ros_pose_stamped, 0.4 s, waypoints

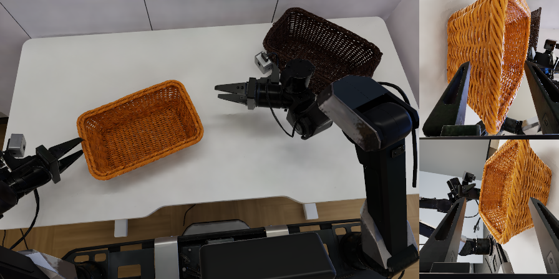R 402 -35 132, 25 96 -11, 20 -17 -96, 65. L 305 332 96, 63 -67 -38, 18 -35 92, 57. Camera 49 34 740, 36 -4 -93, -10 -99 0
right_pose: {position: {x: 0.4025, y: -0.0347, z: 0.1316}, orientation: {x: -0.746, y: 0.005, z: -0.164, w: 0.645}}
right_gripper: {position: 0.0653}
left_pose: {position: {x: 0.3049, y: 0.3319, z: 0.0957}, orientation: {x: 0.789, y: 0.266, z: 0.233, w: 0.503}}
left_gripper: {position: 0.0569}

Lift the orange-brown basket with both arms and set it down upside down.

right_pose: {position: {x: 0.4057, y: 0.0123, z: 0.0958}, orientation: {x: -0.746, y: 0.004, z: -0.038, w: 0.665}}
right_gripper: {position: 0.0603}
left_pose: {position: {x: 0.3002, y: 0.3364, z: 0.0930}, orientation: {x: 0.711, y: 0.229, z: 0.238, w: 0.620}}
left_gripper: {position: 0.0577}
